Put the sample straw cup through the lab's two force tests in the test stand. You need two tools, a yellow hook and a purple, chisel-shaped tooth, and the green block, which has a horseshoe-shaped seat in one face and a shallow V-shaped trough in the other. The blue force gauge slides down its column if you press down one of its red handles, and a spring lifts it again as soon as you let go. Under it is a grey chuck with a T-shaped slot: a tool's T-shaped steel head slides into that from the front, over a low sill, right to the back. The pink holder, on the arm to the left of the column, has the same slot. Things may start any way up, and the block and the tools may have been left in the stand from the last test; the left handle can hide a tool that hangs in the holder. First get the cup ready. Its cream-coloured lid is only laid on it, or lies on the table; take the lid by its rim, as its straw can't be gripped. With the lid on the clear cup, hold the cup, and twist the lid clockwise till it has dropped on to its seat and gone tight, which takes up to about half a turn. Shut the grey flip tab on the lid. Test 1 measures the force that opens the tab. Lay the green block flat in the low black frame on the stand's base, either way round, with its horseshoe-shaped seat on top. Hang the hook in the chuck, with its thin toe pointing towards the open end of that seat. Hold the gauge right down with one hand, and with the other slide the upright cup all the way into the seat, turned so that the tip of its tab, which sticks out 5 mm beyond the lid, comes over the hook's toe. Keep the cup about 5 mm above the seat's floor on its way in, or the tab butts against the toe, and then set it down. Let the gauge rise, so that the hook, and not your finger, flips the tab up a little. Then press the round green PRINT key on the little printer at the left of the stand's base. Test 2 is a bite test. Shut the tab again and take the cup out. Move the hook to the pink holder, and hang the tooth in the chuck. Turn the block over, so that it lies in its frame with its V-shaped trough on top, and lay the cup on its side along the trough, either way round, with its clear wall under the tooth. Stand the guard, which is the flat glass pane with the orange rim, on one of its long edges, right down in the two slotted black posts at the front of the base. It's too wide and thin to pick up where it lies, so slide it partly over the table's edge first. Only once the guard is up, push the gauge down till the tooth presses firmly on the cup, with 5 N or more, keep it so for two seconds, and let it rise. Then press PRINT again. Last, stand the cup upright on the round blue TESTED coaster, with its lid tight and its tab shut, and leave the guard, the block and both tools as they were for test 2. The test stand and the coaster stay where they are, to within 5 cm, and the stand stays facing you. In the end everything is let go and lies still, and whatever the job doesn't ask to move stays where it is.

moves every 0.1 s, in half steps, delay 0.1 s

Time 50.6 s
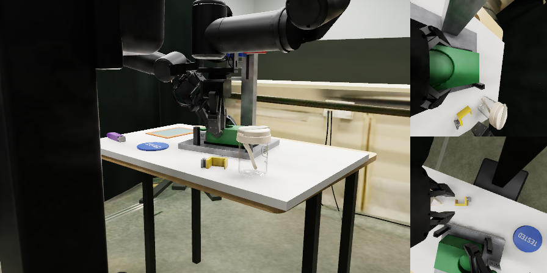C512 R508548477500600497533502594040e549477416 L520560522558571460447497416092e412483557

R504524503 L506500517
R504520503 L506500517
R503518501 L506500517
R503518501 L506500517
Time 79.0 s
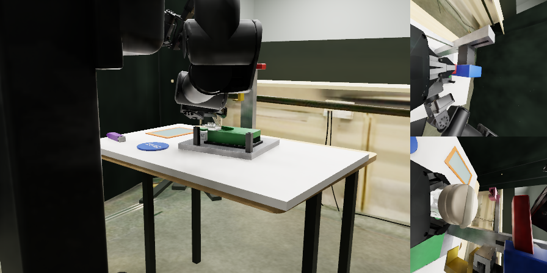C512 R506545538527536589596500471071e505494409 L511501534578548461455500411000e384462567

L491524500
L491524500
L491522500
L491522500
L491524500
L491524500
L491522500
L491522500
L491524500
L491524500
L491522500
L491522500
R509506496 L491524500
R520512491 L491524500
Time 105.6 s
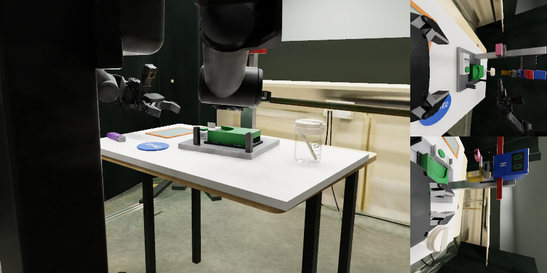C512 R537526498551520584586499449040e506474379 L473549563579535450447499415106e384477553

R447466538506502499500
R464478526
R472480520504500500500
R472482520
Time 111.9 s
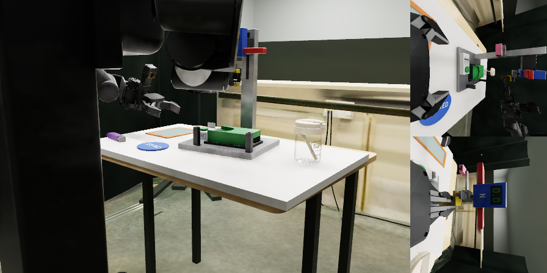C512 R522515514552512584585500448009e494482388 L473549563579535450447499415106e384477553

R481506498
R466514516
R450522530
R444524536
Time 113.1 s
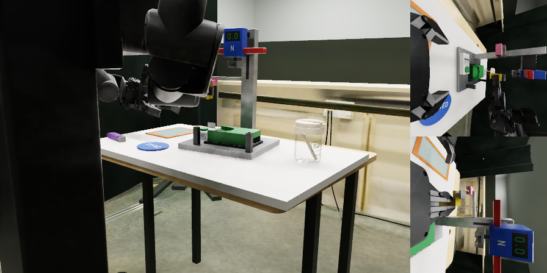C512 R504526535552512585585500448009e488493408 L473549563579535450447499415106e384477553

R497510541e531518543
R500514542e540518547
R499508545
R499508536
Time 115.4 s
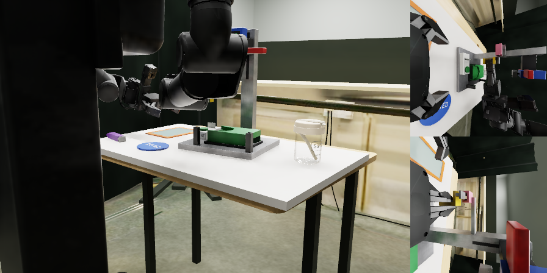C512 R505530552552513585585500448009e501498428 L473549563579535450447499415106e384477553

R507500506
R510502506e524500513
R511504508e528500518
R507502510
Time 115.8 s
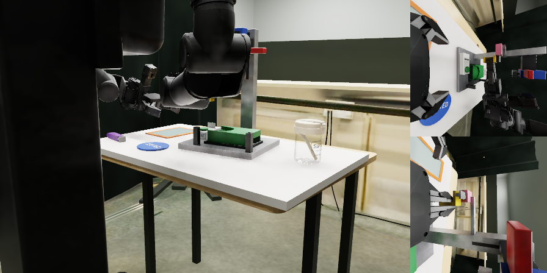C512 R506530553552513584585500448009e503498429 L473549563579535450447499415106e384477553

R504500505
hold
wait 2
R506502508
R510502515
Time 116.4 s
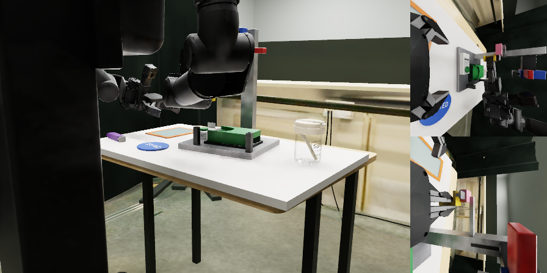C512 R507530554552513585585500448009e504498431 L473549563579535450447499415106e384477553

R509502514
R508500512
R508500512e524498517
R509500514e527498520
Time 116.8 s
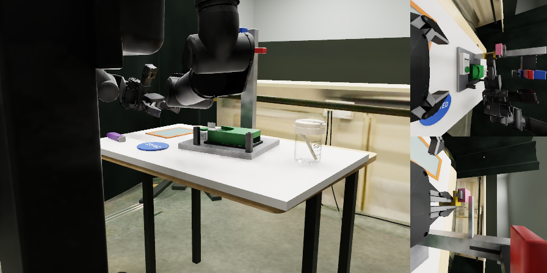C512 R508531557552514584585501447009e505498433 L473549563579535450447499415106e384477553

R507498510
R505500506
R504502505
R505500506
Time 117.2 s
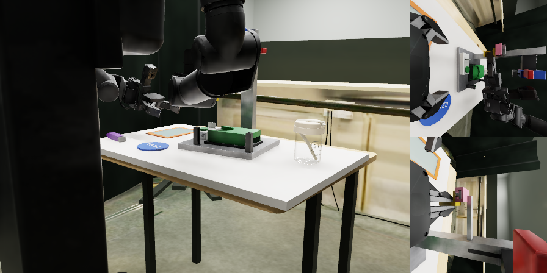C512 R509531559552513584585500448009e508498436 L473549563579535450447499415106e384477553

R506498508e518498516
R505498506e518498514
hold
hold
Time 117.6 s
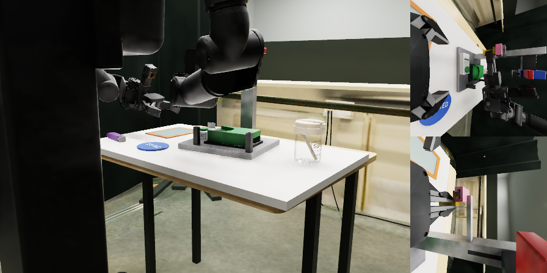C512 R510531559552513584585500448009e510498437 L473549563579535450447499415106e384477553

hold
R503498501500502500524
R500498500500502500524
R500500500500500500519
R502502499500500500505
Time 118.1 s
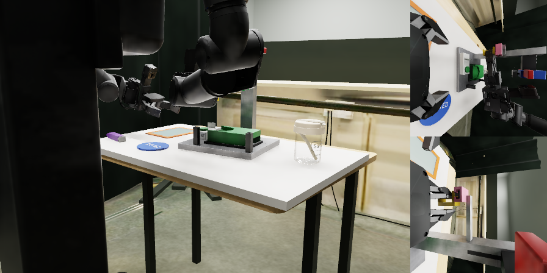C512 R510530560552513584585500447029e510498437 L473549563579535450447499415106e384477553

R490502478
R476500458
R466504443499498498500e512498459
R467504436e514496456
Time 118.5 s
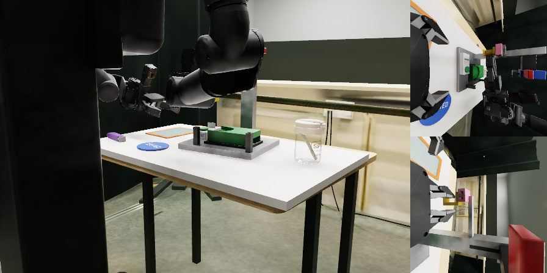C512 R506530553552513584585500447031e512497432 L473549563579535450447499415106e384477553

R485506432501486493540
R501506428502478490540
R512510441502482490540
R512506446504480489540
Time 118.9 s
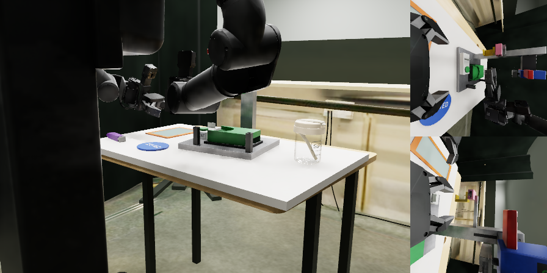C512 R505531541544510589590496456067e518495423 L473549563579535450447499415106e384477553

R516504437503476488534
R524510438500480487521
R525504441505480487508
R530500437506478484500
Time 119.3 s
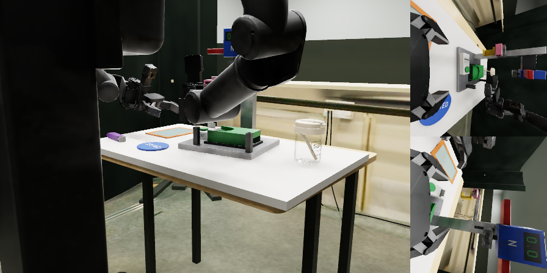C512 R508531529528503596595489472107e528489413 L473549563579535450447499415106e384477553

R537506438503482483500e533468458
R537502443503482483500e529470464 L522502481502500504500
R543500442505482482500 L544502462506500508500
R548500442505482482500 L550500452506502508500
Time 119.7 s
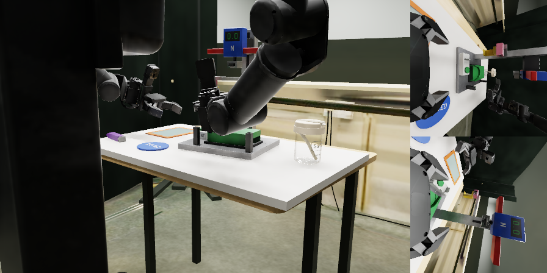C512 R514531518516497599597480484107e534484406 L476550561579537451448499415106e383477553

R549498444505482482500 L548498453504502509500
R549496444504482480500 L551500454506502508500
R551498445504484480500 L553498453506502508500
R548496446506484480500 L555498452506500508500
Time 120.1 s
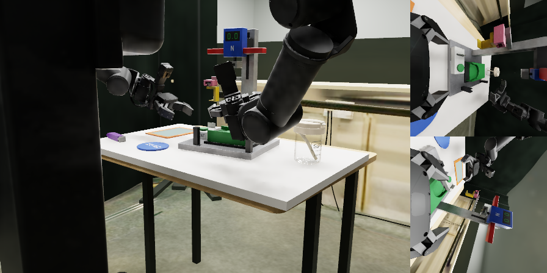C512 R522530506502492600595468496107e541477403 L486551552576545453447499415106e383476554

R546496447506482480500 L556496449506502508500
R544496453504484480500 L553498453506502508500
R538496455503484479500 L556500456507502510500
R530494457503482474500 L557504453508502512500
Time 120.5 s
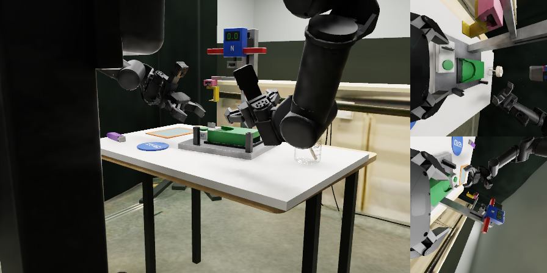C512 R530529496487489599589455507107e546473402 L497552543572553455448499415106e386478554

R525496468503488479500 L546500462506502508500
R519494471502486477500e509484491 L545504465508502512500
R511494466501480471500 L550514465512500516500
R512494465502482466500 L561508456511502515500e557532484
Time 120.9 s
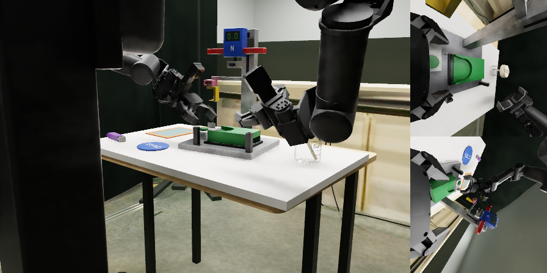C512 R532528488472491596578440517107e549469401 L507554536566563458447499415106e393481554

R502492472502484468500 L555512458510502517500e565530483
R503494488501492479500 L536504474506502508500
R497496488501490479500 L516496492
R487498482501484469500
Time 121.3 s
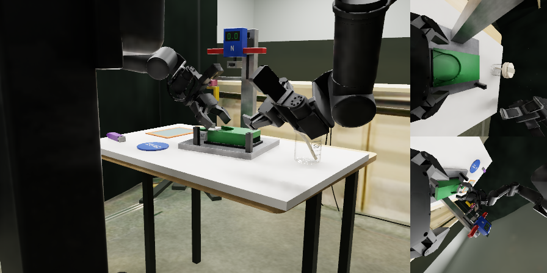C512 R532528483460497591561425525107e552462397 L515556529560570461446499416106e403486552

R489492481501484464500
R483492484499484465500
R480494485499482465500
R479494483501482464500
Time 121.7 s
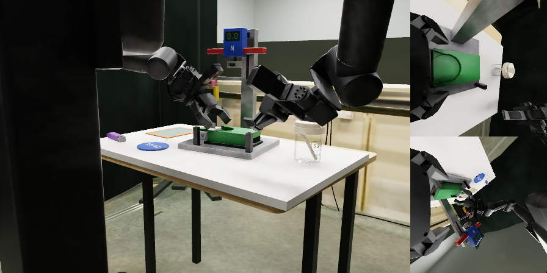C512 R529527480450508586540413531107e555455394 L515556529560570461446499416106e403486552

R482494486502486468500
R485494487501488473500
R489496490499490479500
R496496495501494488500
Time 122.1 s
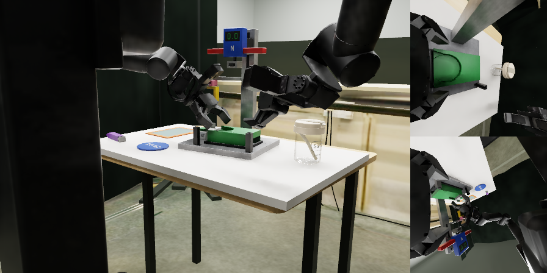C512 R525526477445519581517407533107e557446391 L515556529560570461446499416106e403486552

R496498495501494488500
R493500494499492485500
R492498493500492482500
R492496493500492482500
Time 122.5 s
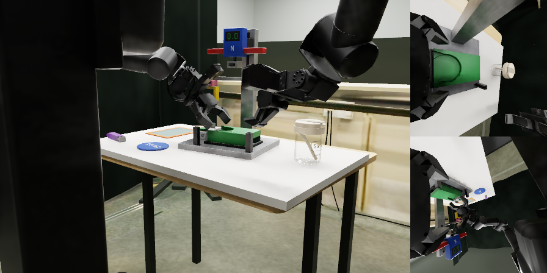C512 R523526476442525578506406534107e557443390 L515556529560570462446499416106e403486552

R495498494499496489500
hold
hold
hold
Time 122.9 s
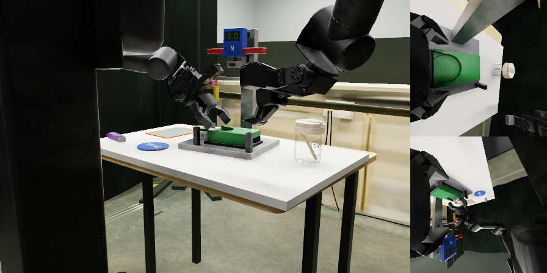C512 R522525475442528577500406534107e558440390 L515556529560570462446499416106e404486551

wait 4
L508510494
L517518490
L517518485
L515514489501500502500
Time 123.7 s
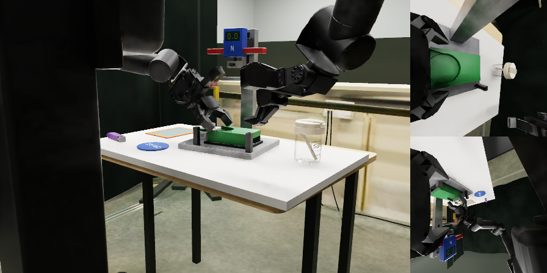C512 R522526475442528577499406534107e558440390 L518559528560570462446500416106e406487550

L512512492
L512510492
L510510493
L509510491
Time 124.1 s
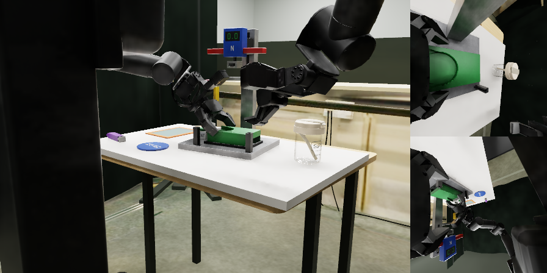C512 R522526475442528577499406534107e558440390 L519562527559571462446500416106e408488549

L507506492
L506504495500500500471
L506502495500500500471
L505502496500500500478
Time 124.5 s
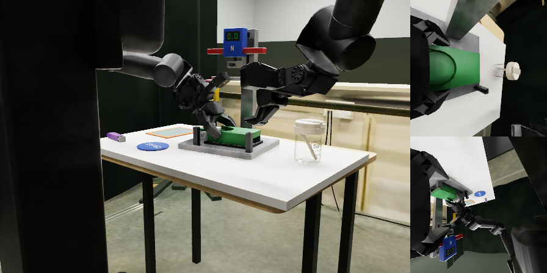C512 R522526475442528577499406534107e558440390 L520563526559571462446499416096e410489548

L502502499500498500486
L502502499500498500486
L502502499500498500486
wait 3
L502492499
L502482499
L502474499
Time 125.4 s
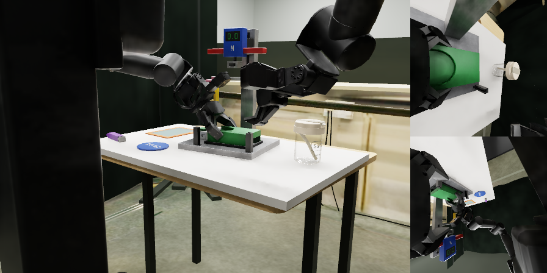C512 R522526475442528577499406534107e558440390 L520562525559572462447499415092e409489549

L504468498
L504478498
L506486499
L493490477
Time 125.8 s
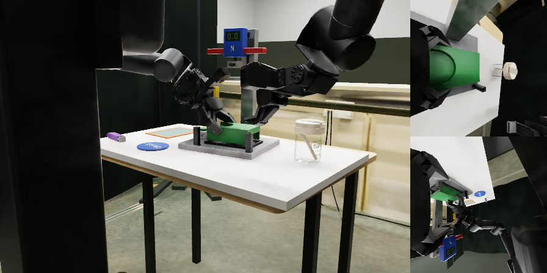C512 R522526475442528577499406534107e558440390 L520559526559572463447499415092e407488549

L479490455
L468490438
L466490438
L469476439
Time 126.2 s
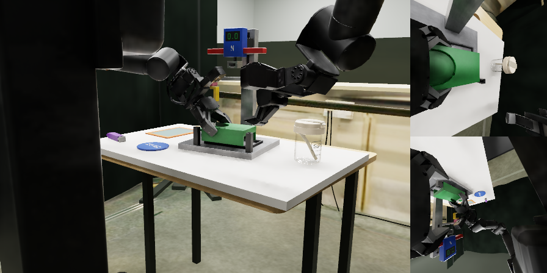C512 R522526475442528577499406534107e558440390 L514558517559572463447500415092e403488547

L468464438
L479466452
L478466453489502501490
L473460448482500504490
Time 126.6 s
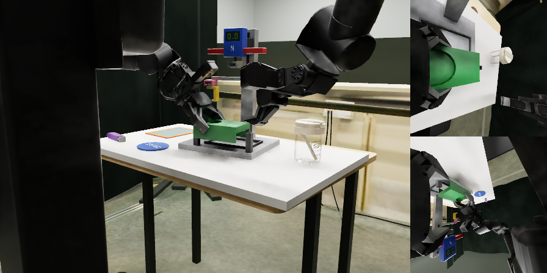C512 R522526475442528577499406534107e558440390 L508553508558572461447497415092e398488546

L474458446482498504490
L474458450476496505490
L472456451467496509490
L477462466463496511490
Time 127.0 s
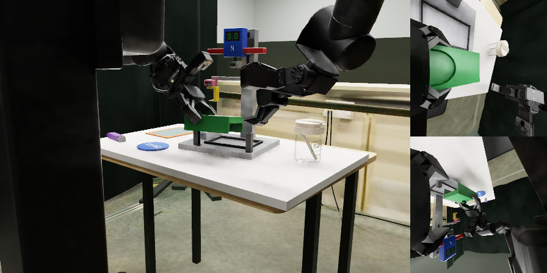C512 R522526475442528577499406534107e558440390 L503546499556568452449482416092e394488544

L483468479462496509490
L488478494463496511490
L490482498464496513490
L495484504465494510490
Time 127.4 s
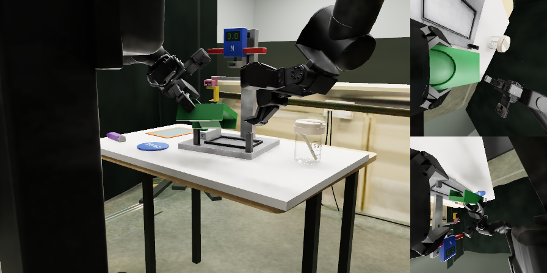C512 R522526475442528577499406534107e558440390 L499541495551558436454456423092e391488542

L495484503463494511490e499508485
L495486504463494511490
L497484504463494511490
L495486504463496511490
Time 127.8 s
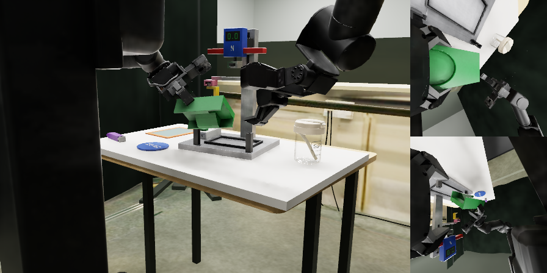C512 R522526475442528577499406534107e558440390 L497539496549543424463431438092e392489541

L495484504463496511490
L496484506463494511490
L497484508463494511490
L496484506463496511490
